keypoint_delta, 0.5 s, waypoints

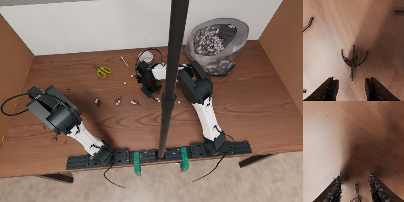R -23 858 551, -10 99 11, 73 0 68, 27. L -523 833 390, -32 94 9, 31 1 95, 27. Camera 879, -2 86 51, 100 2 0

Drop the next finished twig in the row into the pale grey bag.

R503510495508501501503501494 L500500500501500504499500496
